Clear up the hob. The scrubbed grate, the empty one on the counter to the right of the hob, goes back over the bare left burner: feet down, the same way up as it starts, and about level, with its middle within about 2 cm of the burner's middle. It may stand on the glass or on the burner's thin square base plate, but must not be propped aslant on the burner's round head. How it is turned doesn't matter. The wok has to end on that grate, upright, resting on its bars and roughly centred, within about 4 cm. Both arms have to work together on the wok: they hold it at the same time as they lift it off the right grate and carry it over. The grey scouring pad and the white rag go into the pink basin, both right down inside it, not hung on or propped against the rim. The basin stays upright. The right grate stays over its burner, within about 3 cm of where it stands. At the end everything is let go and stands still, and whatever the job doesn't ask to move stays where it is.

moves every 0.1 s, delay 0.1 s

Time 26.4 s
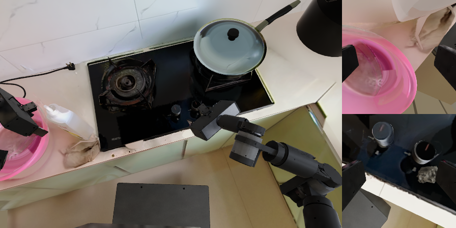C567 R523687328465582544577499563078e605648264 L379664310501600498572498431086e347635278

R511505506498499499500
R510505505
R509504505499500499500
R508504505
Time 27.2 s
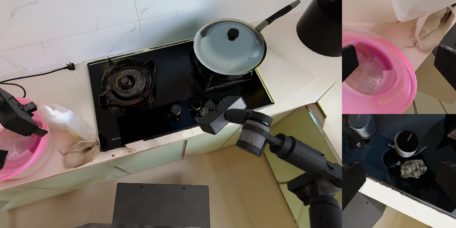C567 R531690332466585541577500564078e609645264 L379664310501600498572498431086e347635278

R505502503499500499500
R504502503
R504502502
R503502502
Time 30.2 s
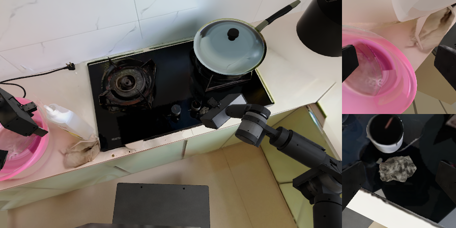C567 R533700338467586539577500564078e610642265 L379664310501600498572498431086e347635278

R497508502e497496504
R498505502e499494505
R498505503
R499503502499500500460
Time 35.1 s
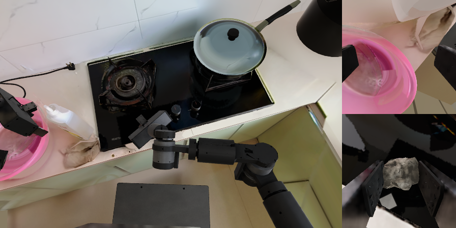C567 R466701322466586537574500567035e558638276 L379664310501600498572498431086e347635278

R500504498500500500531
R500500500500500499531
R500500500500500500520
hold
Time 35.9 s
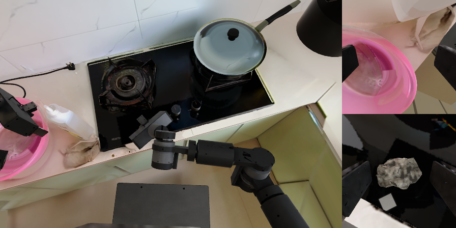C567 R467701321466587537574500567068e558641274 L379664310501600498572498431086e347635278

R503487498
R502487498e499504498
R502487498e498505497
R503487497
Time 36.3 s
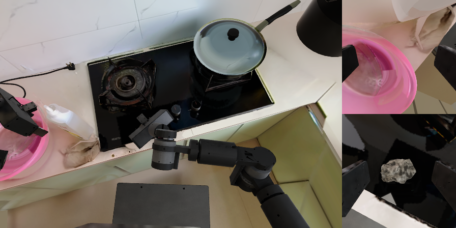C567 R468695320466587537574500567069e558640275 L379664310501600498572498431086e347635278

R502491498
R501497500
hold
hold
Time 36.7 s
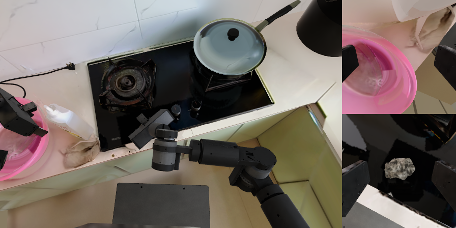C567 R468693320466587537574500567069e560641275 L379664310501600498572498431086e347635278

hold
R502497506500501502500e504501501
R509490525502504507500e517504502
R521479550505508514500e535507503
R537466570509512520500e551510502
R558452583514514522500e562510497
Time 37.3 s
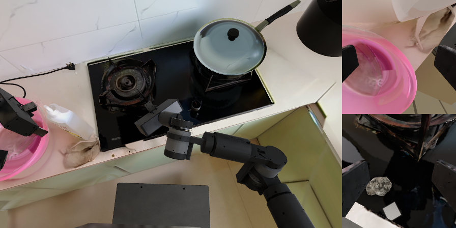C567 R477683339455575548580510559069e573643274 L379664310501600498572498431086e347635278

R578437585518515522500e568508491
R595426579522515520500e570505484
R605418565525514516500e568502478
R604417545525512512500e560498475
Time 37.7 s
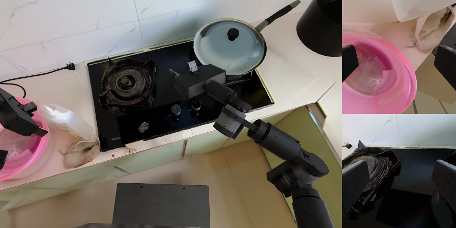C567 R516651371451539578587518546069e600645268 L379664310501600498572498431086e347635278

R594423527523510508500e551496474
R573441512518507504500e537495478
R542464503511504501500e521497486
R515487500504501500500e508498495
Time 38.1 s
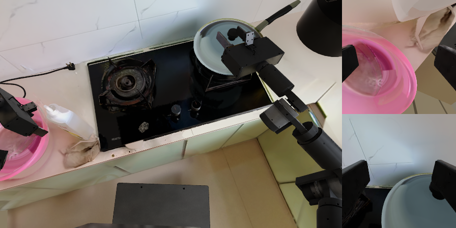C567 R547625378458512590591512541069e616644260 L379664310501600498572498431086e347635278

R503498500
hold
hold
hold
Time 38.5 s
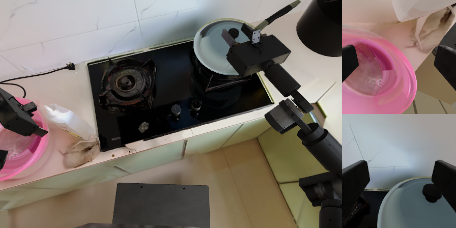C567 R548625378458512590590513541069e619643258 L379664310501600498572498431086e347635278

R508511509500502498500e502498499
R526539524501505494500e508494497
R538562528501504489500e512492494
R532556518499501488500e510493495
R513526506499500495500e504497498
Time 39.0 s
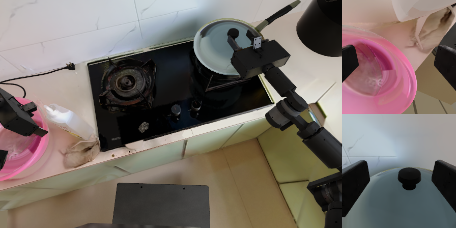C567 R561646387464518592593501537069e621641257 L379664310501600498572498431086e347635278

R502504501
hold
hold
hold
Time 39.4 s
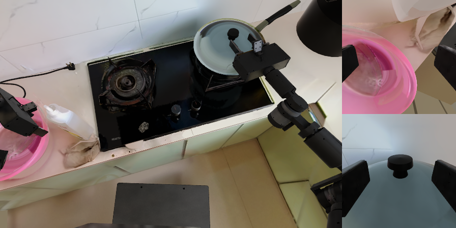C567 R561647387464517592593501537069e621641257 L379664310501600498572498431086e347635278

hold
R498501505500500500496
R496502511
R494502512
R495502512
R497501508
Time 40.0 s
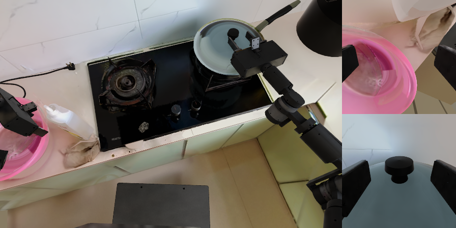C567 R559648392464517592593501536067e618640260 L379664310501600498572498431086e347635278

R496501508
R495502511
R495502512
R495502511
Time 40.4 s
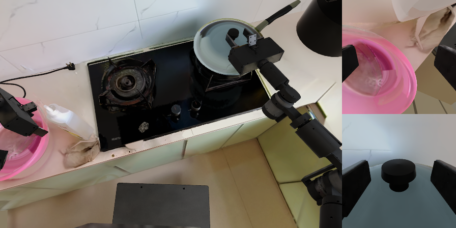C567 R558648396464517592593501536067e615640263 L379664310501600498572498431086e347635278

R496501508
R497500506500500500494
R497501505500500499494
R498501502500500499460
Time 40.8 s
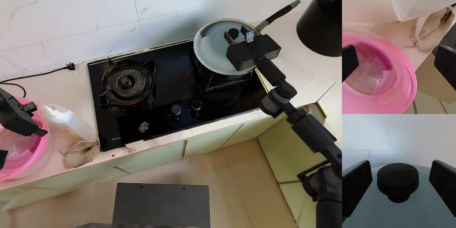C567 R557649399464518592593501536062e612639266 L379664310501600498572498431086e347635278

R500500500500500500460
R500500500500500500460
R500500500500500500460
R500500500500500500460
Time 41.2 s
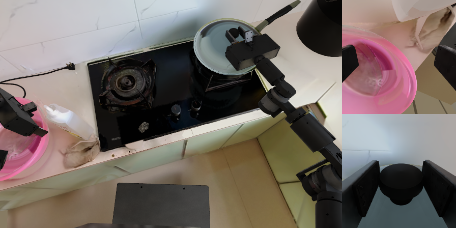C567 R556649399464518592593501537044e612639266 L379664310501600498572498431086e347635278

R500503499
R500506498
R500506499
R501503500500506500490
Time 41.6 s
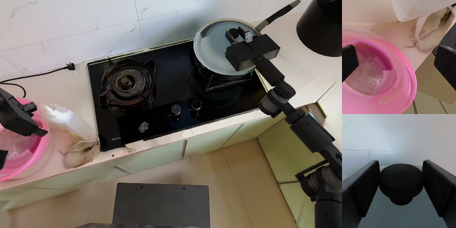C567 R556649399463517592593500537044e609642265 L379664310501600498572498431086e347635278

R501502500500512500490
R500503499500514500490e469530495
R500503500499514500490e467526497
R499503500499513501490
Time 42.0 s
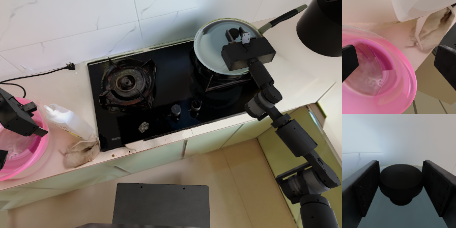C567 R557649399482516597598500518044e600650265 L379664310501600498572498431086e347635278

R499502499500513501490
R500503499500514500490
R499502499499514500490
R499502499499513501490
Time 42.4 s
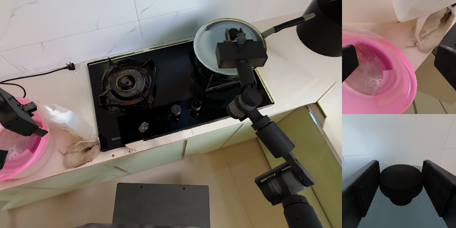C567 R557648399503516599600500497044e587654266 L379664310501600498572498431086e347635278

R500502500500513500490
R501502500500514500490
R500502499499514501490
R500502499499513501490
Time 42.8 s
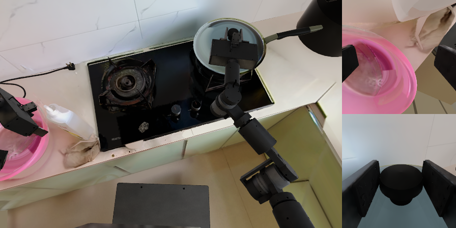C567 R557648399523516596597500477044e575652269 L379664310501600498572498431086e347635278

R500501499500513500490
R500502499500514500490
R499502499500514500490
R498500499499507501490
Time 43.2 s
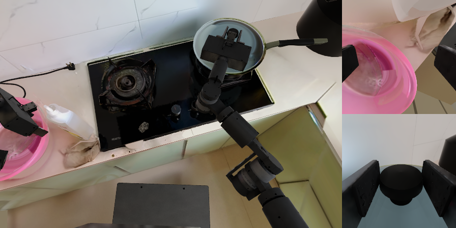C567 R557648399542515589590500457044e564646273 L379664310501600498572498431086e347635278

R497498500
R500498501500500501522
R500497501500500500522e504494504
R500498501500492500513e527507501
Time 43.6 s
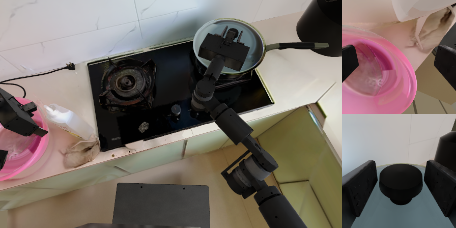C567 R558650399543518588590500456066e564645273 L379664310501600498572498431086e347635278

R500499501500485500500
R502503500500483500500
R502502500500482500500
R502501500500482500500
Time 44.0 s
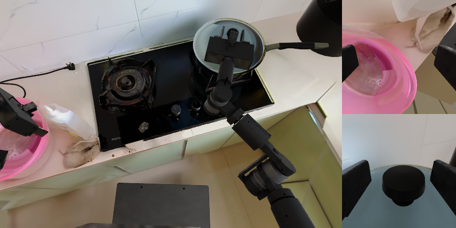C567 R556648399519517597598500481066e579650271 L379664310501600498572498431086e347635278

R501501500500483501500
R500501500500483501500
R500500500500482500500
R501501500500482500500
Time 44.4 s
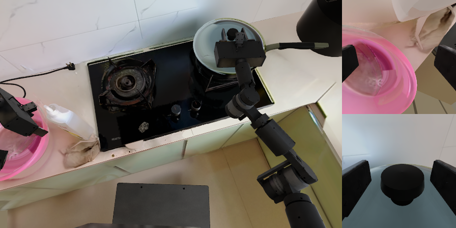C567 R556649399492517598600500508066e595651267 L379664310501600498572498431086e347635278

R502500500500483500500
R501499500500482500500
R502499500500482501500
R501499500500491501460
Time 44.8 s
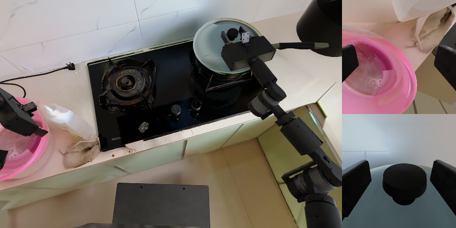C567 R555649399465517592593501536066e607645265 L379664310501600498572498431086e347635278

R502498500500499500460
R499500500500500500460
R500500500500500500460
R500500500500500500460
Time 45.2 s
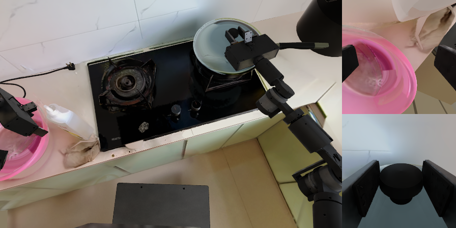C567 R556649399464517592593501536044e610641266 L379664310501600498572498431086e347635278

R500501500
R500503499
R500504499
R500504499
R500503499
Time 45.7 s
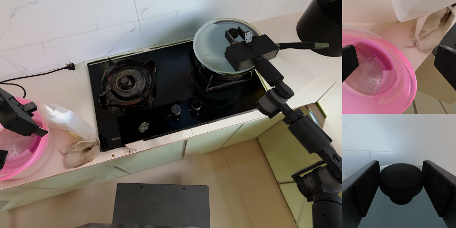C567 R556649399464516592593500537044e610642265 L379664310501600498572498431086e347635278

R501503499
R501503499
R501502500499506500490
R501502500499512500490
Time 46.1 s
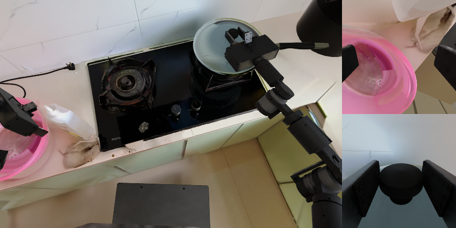C567 R556649399467516593594501533044e607645265 L379664310501600498572498431086e347635278

R499502500500513500490e466530495
R499503500500513500490e464526496
R499502500500513501490
R500502499499514500490
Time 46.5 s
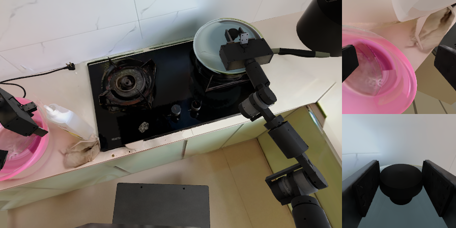C567 R556649399487516598599500514044e595654264 L379664310501600498572498431086e347635278

R500502499499514500490
R500503500500513500490
R500502500500513500490
R500503499499514501490
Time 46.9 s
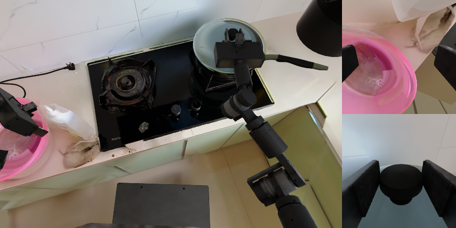C567 R556648399507516598600500493044e582656266 L379664310501600498572498431086e347635278

R501503499499514500490
R500502499500513500490
R500502499500513501490
R500502500499514501490
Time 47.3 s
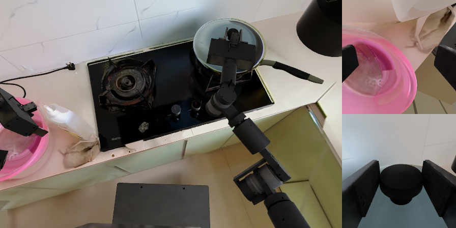C567 R557648399527516595596500472044e570652269 L379664310501600498572498431086e347635278

R500502499499514500490
R499502499500513500490
R499500500500507500490e486482507
R499497500
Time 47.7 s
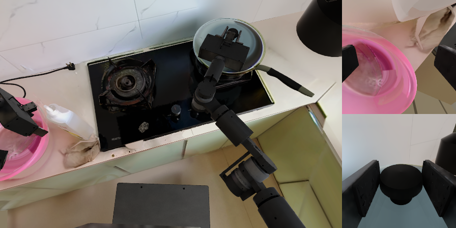C567 R557648399543516589590500456044e560645273 L379664310501600498572498431086e347635278

R501498501499500501522
R500498501499500501522
R500499501500500500514
hold
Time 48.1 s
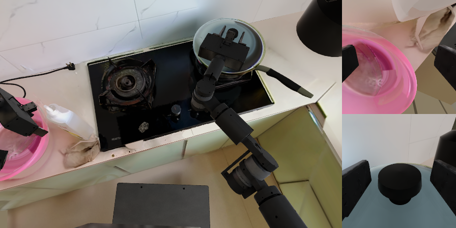C567 R557649399543518588590500456066e561644274 L379664310501600498572498431086e347635278

hold
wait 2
R500500500500494500500
R499500500500487500500
R501501500500485500500
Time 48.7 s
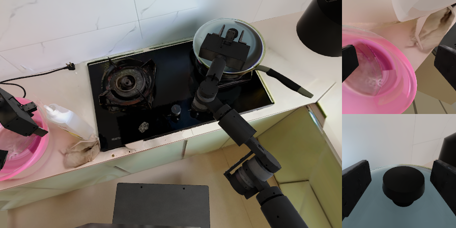C567 R557648399534517592594500465066e567647272 L379664310501600498572498431086e347635278

R501502500500485500500
R501502500500485500500
R502500500500485500500
R501500500500485501500
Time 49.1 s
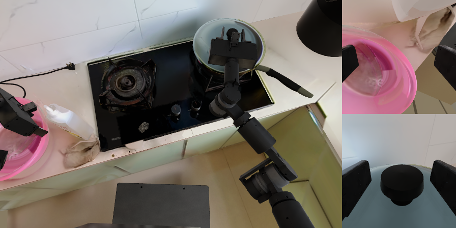C567 R556648399511517598599500488066e581653268 L379664310501600498572498431086e347635278

R501501500500485500500
R501501500500485500500
R501501500500485500500
R502500500500492500460
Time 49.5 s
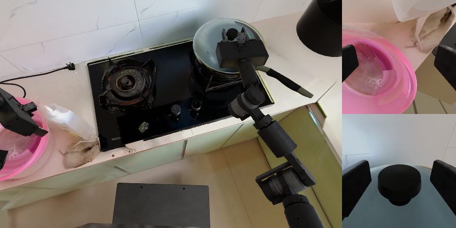C567 R556649399488518598599500512066e592654265 L379664310501600498572498431086e347635278

R502501500499499501460
R500500500500500500460
R500500500500500500460
R500500500500500500460
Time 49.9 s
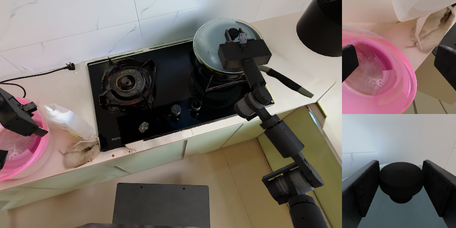C567 R556649399487518598599501513044e595653265 L379664310501600498572498431086e347635278

R500504499
R500508498
R500505499500506500490
R501501500500511500490
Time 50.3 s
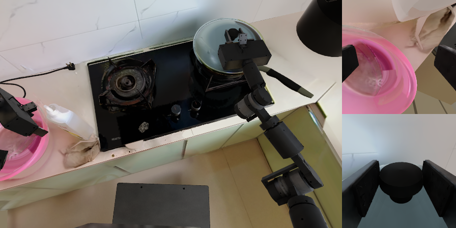C567 R556649399490516598600500510044e593655265 L379664310501600498572498431086e347635278

R499501499500512500490
R500502499500513500490
R500502500499513500490
R499501500499513500490
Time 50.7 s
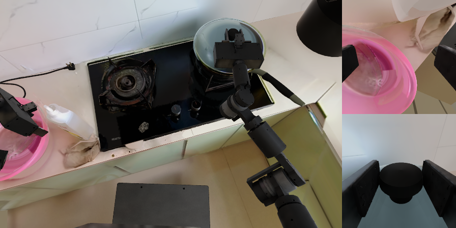C567 R556649399509516598600500490044e582655266 L379664310501600498572498431086e347635278

R500501499500513500490
R500501499500512500490
R500502500500513500490
R500501500500513501490
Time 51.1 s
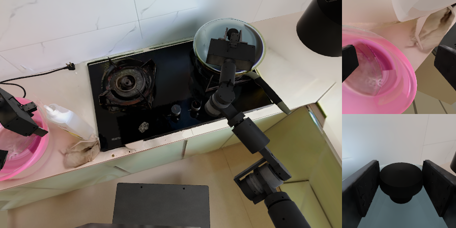C567 R557649399529516594596500471044e571651270 L379664310501600498572498431086e347635278

R500500499500513501490e476479511
R499501499500512500490e473476510
R501499500499507500490
R499497500
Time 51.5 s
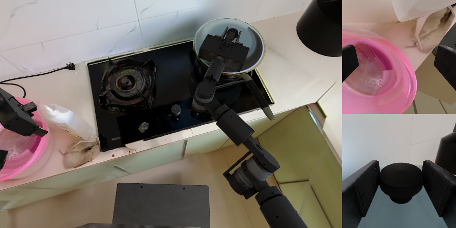C567 R557649399543516589590500456044e561644274 L379664310501600498572498431086e347635278

R501496501500500500526
R501495501500500500526
R500491501500500500517
R500487500
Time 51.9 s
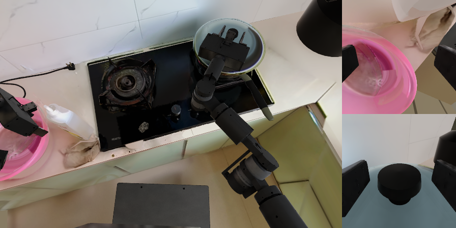C567 R557648399543517588590500456069e561642275 L379664310501600498572498431086e347635278

R500486500e506492506
R500486500e506491506
R501488500
R501494500
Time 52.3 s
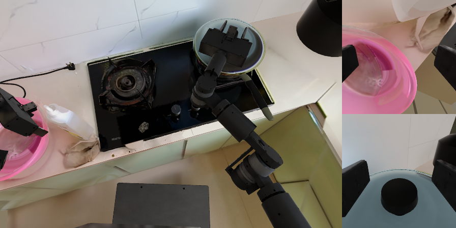C567 R557642399543517588590500456069e562640276 L379664310501600498572498431086e347635278

hold
hold
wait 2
R501499502e500499500
R502495505502499501500e504499501
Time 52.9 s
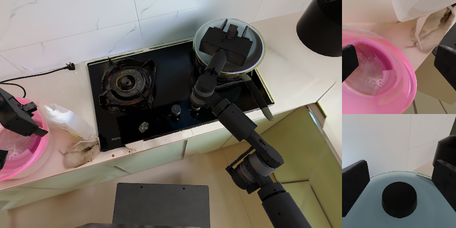C567 R558641399544517588590500456069e564640276 L379664310501600498572498431086e347635278

R505490510505497503500e510500502
R508486514507495504500e515501502
R509481516509494504500e519501502
R511478517510493505500e523500503
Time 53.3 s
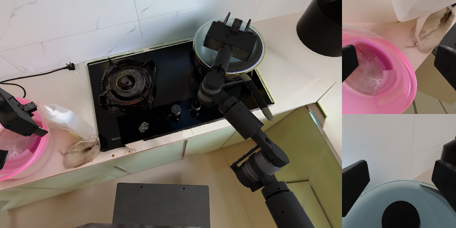C567 R561636405537510592592509462069e569640277 L379664310501600498572498431086e347635278

R513475518510491505500e527500502
R512472517511489505500e530499501
R512472514510487505500e534499500
R513473511509486504500e536498498
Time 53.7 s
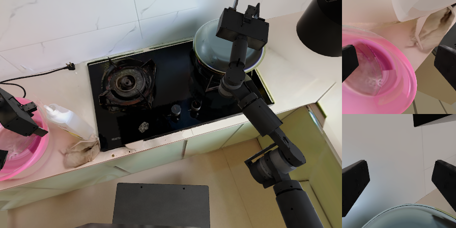C567 R565624412520497598596521481069e581639277 L379664310501600498572498431086e347635278

R512474506508485504500e537497496
R513478501505485504500e539496494
R511482497503484503500e539495492
R511487492501483502500e539494490
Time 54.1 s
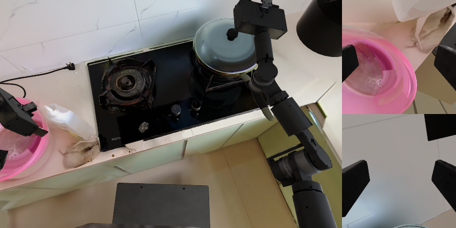C567 R569614413496489599596528507069e597637274 L379664310501600498572498431086e347635278

R512494487498484501500e539493487
R512501483496484500500e538492485
R514507480494485500500e536492483
R514513476491487498500e534490482
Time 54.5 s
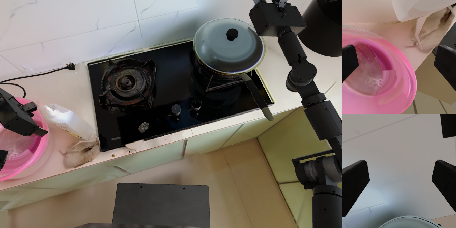C567 R573613405472494596591531529069e613634268 L379664310501600498572498431086e347635278

R516517473488489500500e533489481
R519521472488491497500e529491480
R519524470487492497500e526492480
R520524470487493498500e523492480
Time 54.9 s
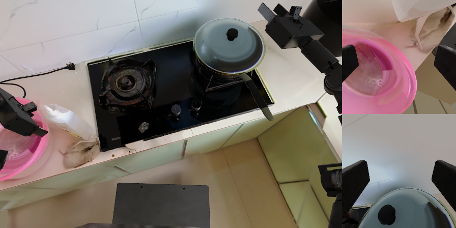C567 R579623392457512590586537536069e625631259 L379664310501600498572498431086e347635278

R521523471487495498500e520493482
R520522473488497499500e517493483
R518521476489498498500e514494485
R515516480491499498500e510495489
